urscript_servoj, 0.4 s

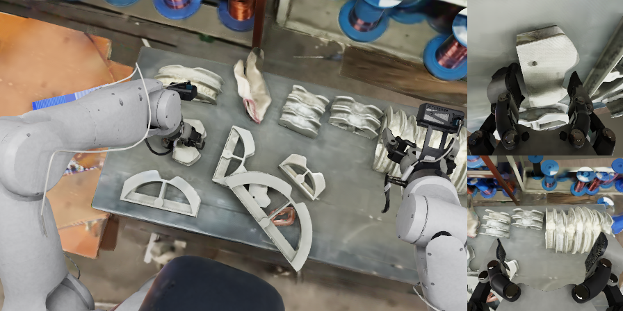R joints -18 -41 53 -108 -37 32 82, 558 -252 384, 78 9 -61, 12 -99 1, 121. L joints 131 69 -105 -96 -84 10 -34, 432 213 146, 4 -19 -98, 14 -97 20, 67. Camera 200 -4 1213, 22 9 -97, 37 -93 0
servoj([-0.3168, -0.7153, 0.9316, -1.8928, -0.6508, 0.5634, 1.4291]) # right
rq_move(0) # right
servoj([2.2948, 1.2062, -1.8346, -1.6781, -1.4631, 0.1673, -0.5924]) # left
rq_move(113) # left

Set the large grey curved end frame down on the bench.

servoj([-0.0291, -0.6316, 0.6001, -1.9843, -0.5485, 0.4858, 1.5276]) # right
rq_move(103) # right
servoj([2.1167, 1.1340, -1.7572, -1.7171, -1.2279, -0.0385, -0.7086]) # left
rq_move(111) # left
